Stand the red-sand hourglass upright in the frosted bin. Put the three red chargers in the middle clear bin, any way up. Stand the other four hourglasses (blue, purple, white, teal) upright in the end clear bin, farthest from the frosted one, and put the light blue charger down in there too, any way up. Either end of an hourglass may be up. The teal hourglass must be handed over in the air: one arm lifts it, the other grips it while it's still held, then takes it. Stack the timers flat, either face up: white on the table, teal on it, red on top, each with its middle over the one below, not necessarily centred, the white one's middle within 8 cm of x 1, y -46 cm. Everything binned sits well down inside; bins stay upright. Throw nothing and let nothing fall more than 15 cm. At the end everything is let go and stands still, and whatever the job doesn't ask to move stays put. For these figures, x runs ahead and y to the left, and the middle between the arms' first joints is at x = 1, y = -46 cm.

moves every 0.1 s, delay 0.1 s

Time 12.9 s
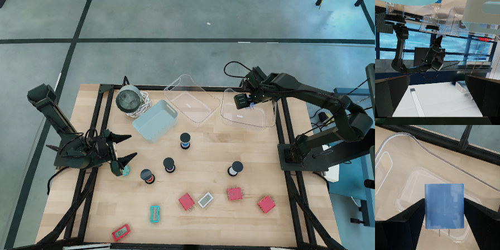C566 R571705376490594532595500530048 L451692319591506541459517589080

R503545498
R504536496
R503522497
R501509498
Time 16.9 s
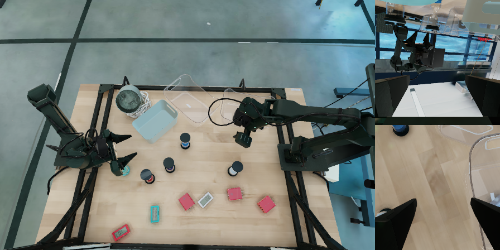C566 R553703333462592508527503596073 L451692319591506541459517589080

R503493423502450507500
R509494435502457507500
R511496451501467506500
R508498471500481504500
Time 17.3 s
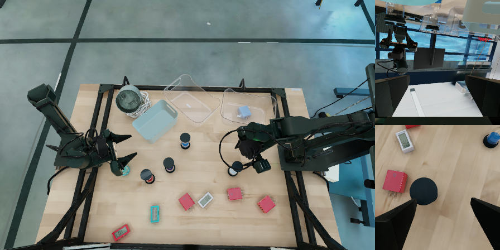C566 R555700304457588482462501593073 L451692319591506541459517589080

R504499489500493502500
hold
hold
hold
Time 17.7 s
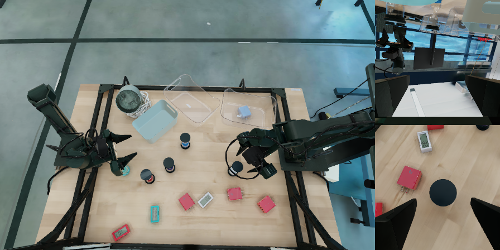C566 R557700299457587477452500588073 L451692319591506541459517589080

hold
R496506498
R488518495
R484528492
R488525493
R495513497
